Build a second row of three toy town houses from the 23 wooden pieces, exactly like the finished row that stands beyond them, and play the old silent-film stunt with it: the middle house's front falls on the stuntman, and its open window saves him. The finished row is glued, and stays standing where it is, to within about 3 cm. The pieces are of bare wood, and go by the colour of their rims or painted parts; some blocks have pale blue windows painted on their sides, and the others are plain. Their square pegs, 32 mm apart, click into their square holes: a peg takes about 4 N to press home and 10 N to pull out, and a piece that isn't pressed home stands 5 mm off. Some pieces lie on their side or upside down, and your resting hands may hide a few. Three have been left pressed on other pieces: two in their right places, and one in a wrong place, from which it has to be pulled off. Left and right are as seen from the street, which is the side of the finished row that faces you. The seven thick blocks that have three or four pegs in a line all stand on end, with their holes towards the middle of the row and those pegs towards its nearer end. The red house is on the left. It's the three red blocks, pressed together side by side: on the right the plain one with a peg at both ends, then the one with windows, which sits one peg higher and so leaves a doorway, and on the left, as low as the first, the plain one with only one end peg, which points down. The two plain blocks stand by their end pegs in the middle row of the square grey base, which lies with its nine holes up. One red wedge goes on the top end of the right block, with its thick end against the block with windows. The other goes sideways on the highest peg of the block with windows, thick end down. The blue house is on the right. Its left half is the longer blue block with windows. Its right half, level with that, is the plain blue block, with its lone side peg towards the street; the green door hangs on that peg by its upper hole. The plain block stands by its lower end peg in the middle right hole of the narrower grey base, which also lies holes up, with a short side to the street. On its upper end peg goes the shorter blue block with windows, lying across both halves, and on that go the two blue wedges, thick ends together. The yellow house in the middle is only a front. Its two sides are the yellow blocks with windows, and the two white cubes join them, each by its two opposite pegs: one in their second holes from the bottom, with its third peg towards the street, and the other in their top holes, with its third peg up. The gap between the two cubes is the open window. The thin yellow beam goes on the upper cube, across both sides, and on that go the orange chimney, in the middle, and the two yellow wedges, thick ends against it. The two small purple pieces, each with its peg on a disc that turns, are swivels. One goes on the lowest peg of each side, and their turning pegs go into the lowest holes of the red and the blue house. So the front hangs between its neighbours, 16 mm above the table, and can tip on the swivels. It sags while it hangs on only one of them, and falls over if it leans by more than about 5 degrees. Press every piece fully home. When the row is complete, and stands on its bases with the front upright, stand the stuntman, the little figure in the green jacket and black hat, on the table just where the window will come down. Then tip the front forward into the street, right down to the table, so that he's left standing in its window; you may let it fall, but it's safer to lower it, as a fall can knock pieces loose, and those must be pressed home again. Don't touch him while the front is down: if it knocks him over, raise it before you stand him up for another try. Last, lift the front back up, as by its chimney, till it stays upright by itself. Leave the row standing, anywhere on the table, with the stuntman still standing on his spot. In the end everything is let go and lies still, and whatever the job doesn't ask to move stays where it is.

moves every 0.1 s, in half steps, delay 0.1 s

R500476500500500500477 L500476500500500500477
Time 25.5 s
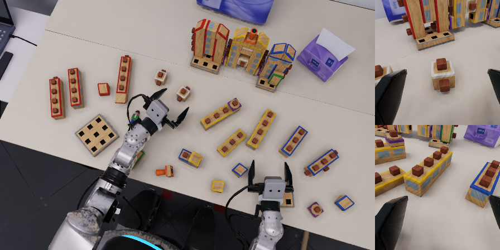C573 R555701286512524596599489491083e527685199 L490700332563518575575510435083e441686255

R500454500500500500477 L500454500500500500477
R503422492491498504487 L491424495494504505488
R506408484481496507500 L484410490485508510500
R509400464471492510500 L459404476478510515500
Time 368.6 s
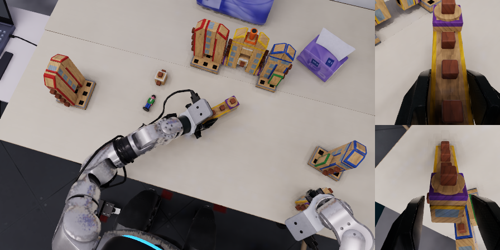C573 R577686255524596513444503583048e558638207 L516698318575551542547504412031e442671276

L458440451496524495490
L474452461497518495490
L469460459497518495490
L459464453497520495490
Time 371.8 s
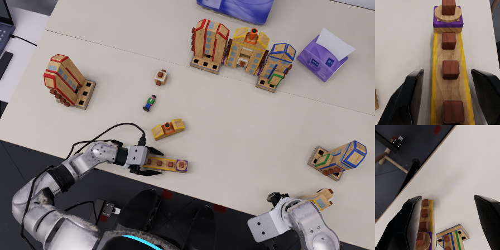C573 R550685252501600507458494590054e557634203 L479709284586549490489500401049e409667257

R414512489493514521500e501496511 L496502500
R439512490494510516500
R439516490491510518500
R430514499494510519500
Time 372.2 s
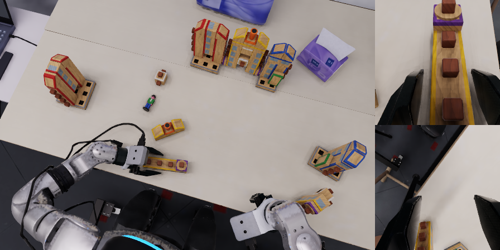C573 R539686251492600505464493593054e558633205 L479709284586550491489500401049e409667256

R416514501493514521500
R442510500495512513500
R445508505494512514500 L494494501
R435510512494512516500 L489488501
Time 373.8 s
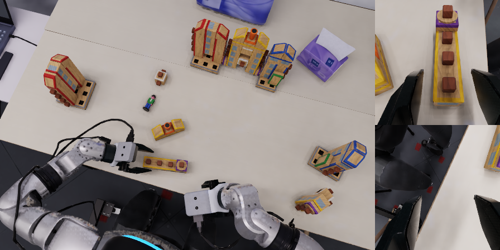C573 R506690258464593501485493599054e555645226 L472703285586550491490499400049e405661255

R487502506499502503500 L499492498
R495502503 L501494497
L502494499
L502496499
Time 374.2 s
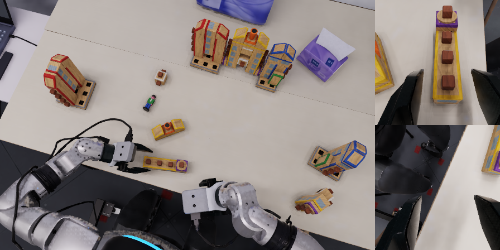C573 R505691259462593502486493599054e555646227 L472702285586550491490499400049e404660254

L502496499
L502496499
hold
hold
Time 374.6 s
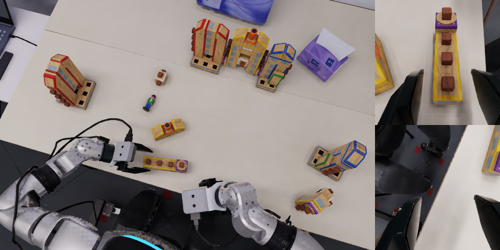C573 R505691259462593501486493599054e554646228 L472702284586550491490499401049e404660255

R474502519499504507500 L499490516501494497500
R449506536496508515500 L496482533502486495500
R437508549496512520500 L493476546502480495500
R462506536497512512500 L494484538501482497500
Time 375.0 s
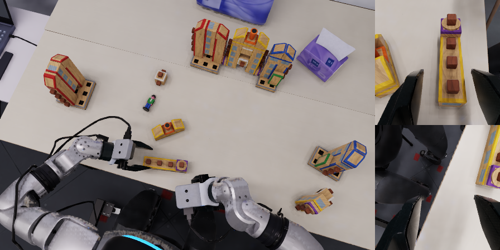C573 R498692263457590501488493599054e552649232 L472699287588548494493500400049e404660255

R464504540495514513500 L500484549500480500500
R454506547495514518500 L505482564501476497500
R440506556495514522500 L507478577501470497500
R462504541498512514500 L502488555499478498500
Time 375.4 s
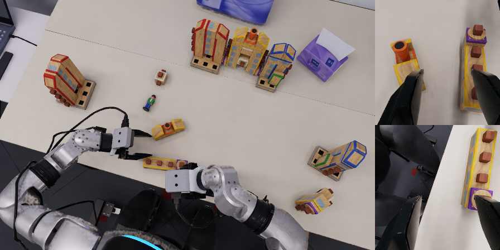C573 R489693270448585502496495600054e546654238 L473696296589546506505502400049e405660257

R462504541498512514500 L502488555499478498500
R453504545497512517500 L504486567501474497500
R440506556494514521500 L506480580500470496500
R463504543498510514500 L503490556499478498500
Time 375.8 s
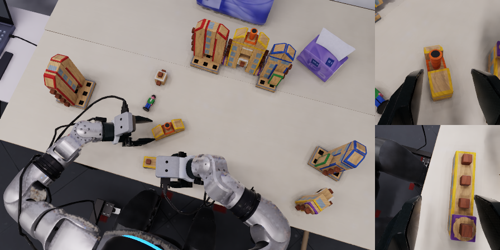C573 R481694278440580504503498600054e540658243 L474692307588544518519502402049e408661260

R466510535497510512500 L501490557499478498500
R464514531500508513500 L503488561499476498500
R459514531498508514500 L505484564499476498500
R471512527501506511500 L502490555497478499500
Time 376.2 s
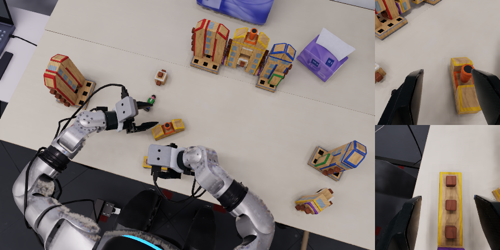C573 R473697283433574505509501600054e533662246 L475689317586542530532502405049e411662264

R485506519501504506500 L502494546499480498500
R493500508 L501496538499484498500
R497496504 L502494530500486500500
R496494502 L502494526500488500500
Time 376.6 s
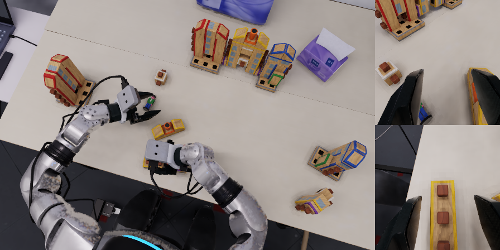C573 R471699286431572506512503599054e530663246 L476688324582541539542502409049e414663267

R496494500 L502494523500490500500
R496494500 L502494521501492497500
R496494500 L502494521501492497500
R498496501 L503492521502492499500
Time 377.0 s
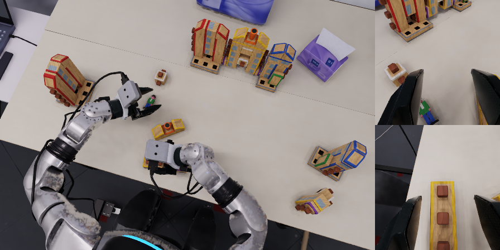C573 R471699286431572506512503599054e530663246 L476688328580541543546501411049e415663268

L504492518502494499500
L501496511
L501498506
L501496506
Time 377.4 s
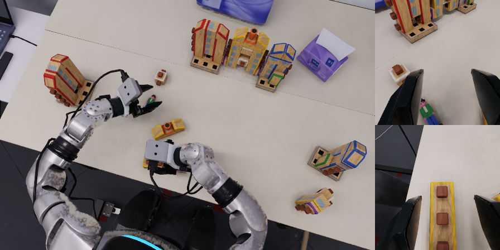C573 R471698286431572507512502599054e530663246 L476687330580541545549501413049e416664269

L501496506
L501496506
L502498504
hold
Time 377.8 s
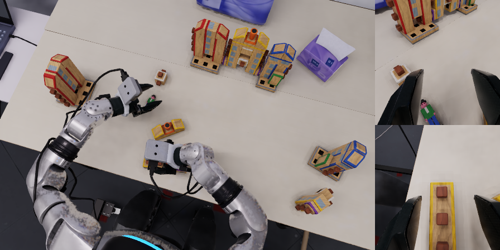C573 R471698286431572507512502599054e530663246 L476687330579540545549501413049e416664269

hold
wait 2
R489518496
R476534492501500502500
R472550494
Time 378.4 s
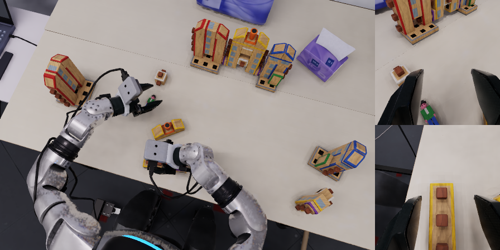C573 R469699286430571507511501599054e530664246 L476687330579540545549501413049e416664269

R477552498
R484544503
R487536502
R496524500499500498460
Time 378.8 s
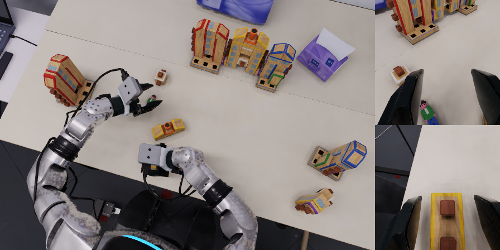C573 R465706286430571507511501599054e525667246 L476687330579540545549501413049e416664269

R498516496499500498460
R500510496500500500460
R502508495497500499469
R503508496497500499469
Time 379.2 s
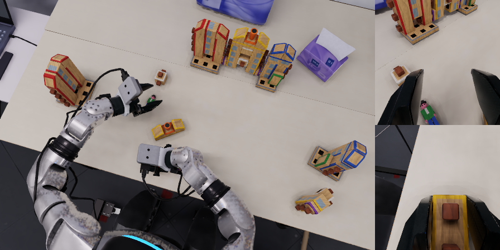C573 R464708286430571508511500599032e524668246 L476687330579540545549501413049e416664269

R502508495497500499469
R503508496 L499502503498492501500
R503508496 L497506508498482501500
R502508495 L498510514496472502500
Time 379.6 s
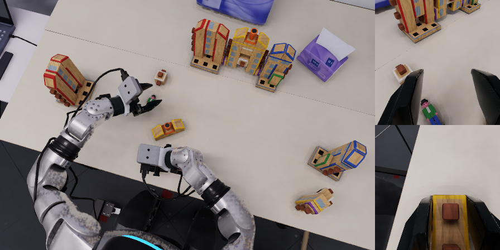C573 R464708286429570508511500599031e524668246 L476687331577541548552502415049e417664269

R503508496 L495516522494466501500
R503500496 L494524528492460502500
R503492496 L492524533494458501500
R502478495 L493524535495458503507
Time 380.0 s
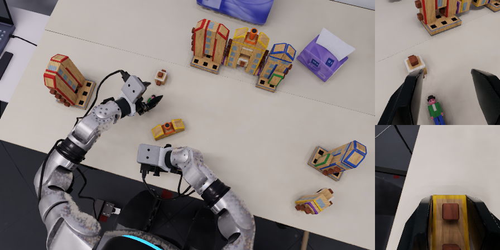C573 R464708286430571508511500599031e525667246 L475691336564544562569501428049e420667269

R499464498 L489526537495456503507
R500446500497502512490 L486530536493454504500
R504436498494504523490 L485530534493454504500
R516432497488506535490 L492530533495460504500
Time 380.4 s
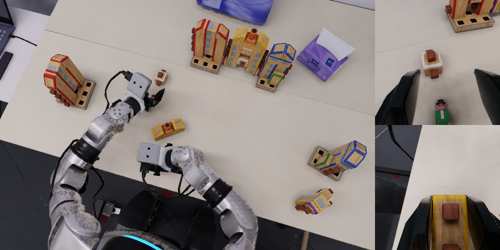C573 R465703286429570508513502599031e526666246 L474696342545547576586500449055e427672270

R525434497485508538490 L496534533495466504500
R530432497485508543490 L497522521498480505500
R531428496486506545490 L496510511500492504500
R534426497487506546490
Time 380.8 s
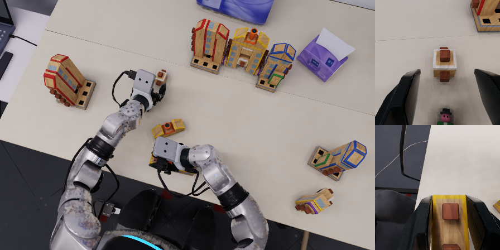C573 R471694285417555507518515597031e532667242 L473701347529551581594500466055e434674272

R537426498487506546490 L504498500
R539428499487508546490 L506496499
R542428499488508544490 L506496499
R542428499488508544490 L506496499
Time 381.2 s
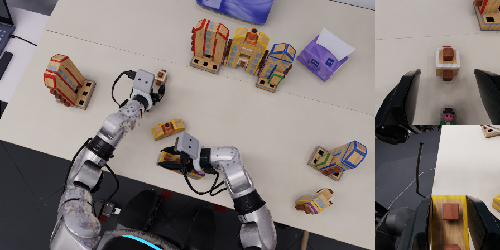C573 R479684285406534508518528594031e537668238 L473701347528551581594501466055e434674272

R540432500487508542490 L504496500
R529450499491506531490 L503496501
R524456499494504528490
R523458498494504525490
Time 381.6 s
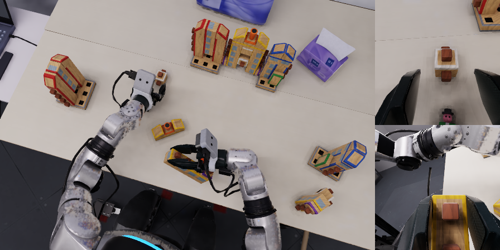C573 R485676285402515511516539591031e539669235 L473701347529550582594502466055e434674272

R524460499494504523490
R520464499494504521490
R513474498498502514490
R513478498498502514490
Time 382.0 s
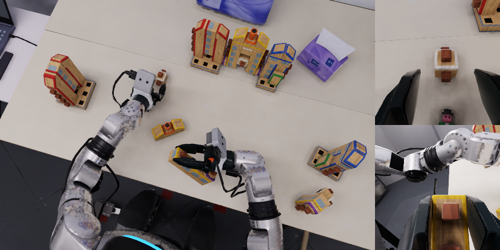C573 R489671285401504514514544589031e540669233 L473701347529550582594502466055e434674272

R513476498498500514490
R513474500497502517490
R513476500495502518490
R513476498495502518490
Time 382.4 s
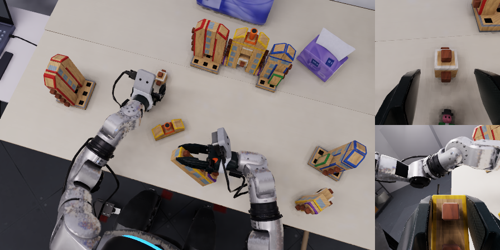C573 R490669285401498515512547587031e541670232 L473701347529550582594502466055e434674272

R510478497497502512490
R505482497502500508490
R504486498
R502488499
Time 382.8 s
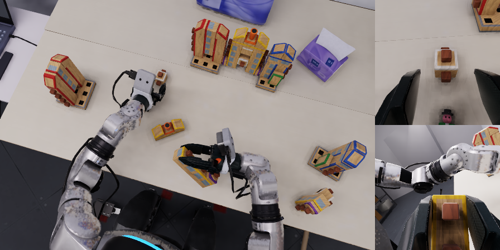C573 R492668285402493517511550586031e541670232 L473701347529550582594502466055e434674272

R502488499
R500488500
R500490500
R500492500
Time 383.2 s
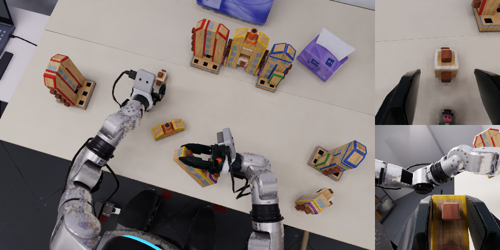C573 R492667285402492516511550586031e541670232 L473701347529550582594502466055e434674272

R500496500
hold
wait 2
L508516512
L512532525501500497500
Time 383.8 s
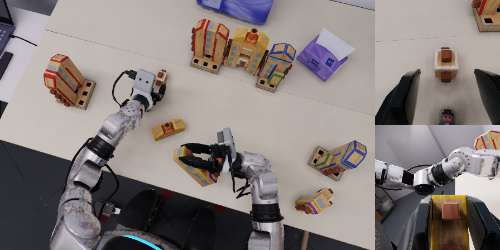C573 R492666285402491516510549587031e541670232 L473701347529550582594502466055e435673272

L511544532
L508548530
L505542524
L503536519
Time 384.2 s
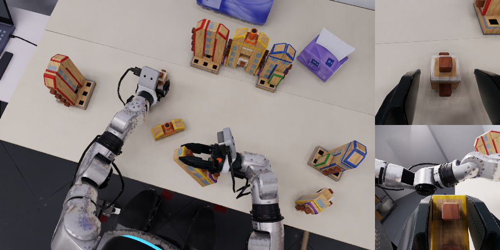C573 R492666285402491516510549587031e541670232 L476706353530549582594500466055e440672275

L500524509499500503460
L501514502499500503460
L504506498498500501460
L505504497498502501470
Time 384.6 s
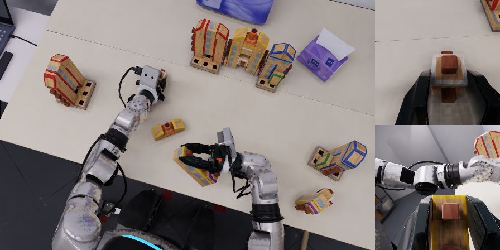C573 R492666285402491516510549587031e541670232 L476709355529549582594501467031e444671276

L505504496498502501470
L505504496500502500470
L505496497
L504488498
L501476497
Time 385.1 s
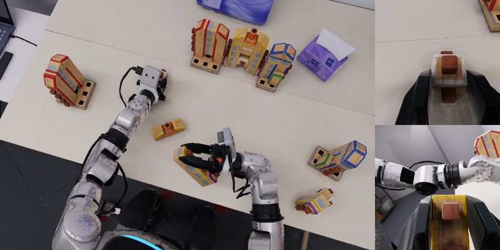C573 R492666285402491516510549587031e541670232 L476709355530549582594501466031e443671276

L497466499
L498458483498506492490
L498452470497516484490
L501448448498526477490
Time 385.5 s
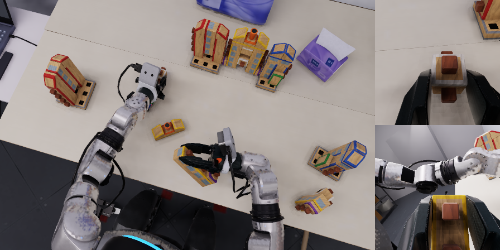C573 R492666285402491516510549587031e541670232 L476703353532549581593501463031e439671276

L510448433497532470490
L511462450498522477490
L511458450499522476490
L505458442498524474490
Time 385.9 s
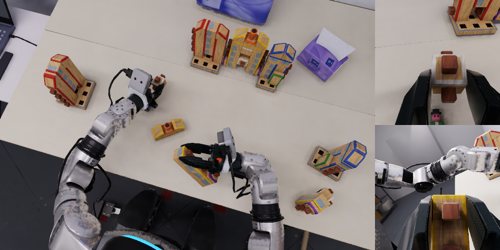C573 R492666285402491516510549587031e541670232 L476697344550546574586489450031e429672271

L499468452499520480490
L503462447500522478490
L499462438498524474490
L495466449498520479490
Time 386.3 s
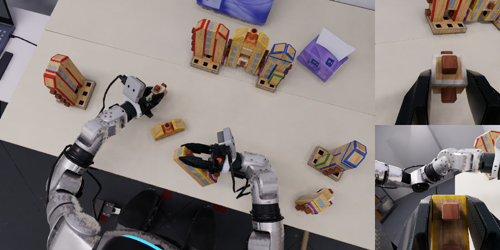C573 R492666285402491516510549587031e541670232 L477693334564541565576479439031e422673266

L500460449501522475490
L497462439501524475490
L493470450501518479490
L496466446500520478490e480504463
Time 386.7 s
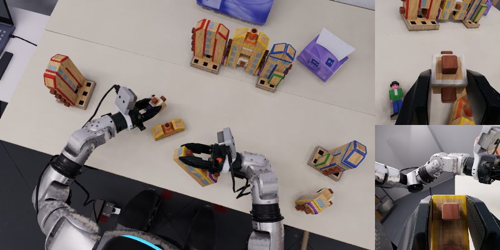C573 R492666285402491516510549587031e541670232 L477689323577533554563469429031e416672260

L493470436500524473490e479504457
L491478449499518480490
L492478446501520479490
L493478435500524478490
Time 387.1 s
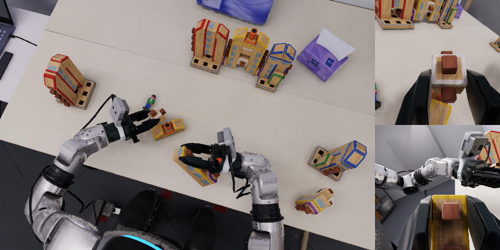C573 R492666285402491516510549587031e541670232 L477686313587523543549462422031e412673254

L492484446499518480490
L493482445500520478490
L492488433499524476490
L491494444499518480490
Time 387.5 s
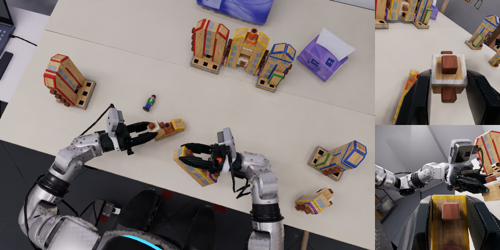C573 R492666285402491516510549587031e541670232 L476684302595513530532456416031e410672248

L491494444502518481490
L492498437501522479490
L491502444498518483490
L492502453497516486490
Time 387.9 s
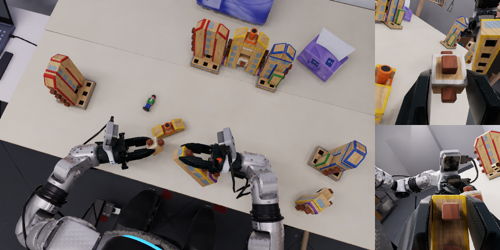C573 R492666285402491516510549587031e541670232 L476682291599500516514453413031e409673243

L491504455497516486490
L492506457496514487490
L491506464497512490490
L492504475497506495490
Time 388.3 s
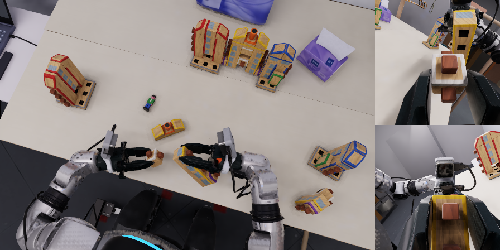C573 R492666285402491516510549587031e541670232 L476682283599491505501452412031e409674240

L497502484497504495490
L502498486496504495490
L505496487496506495490
L505496487496506495490
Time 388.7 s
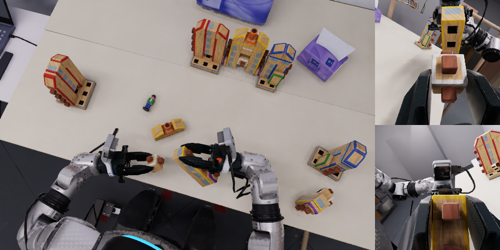C573 R492666285402491516510549587031e541670232 L477682280599488501495452412031e410674240

L506494486496506493490
L506492486496504493490
L502494490497502495490
L497498495
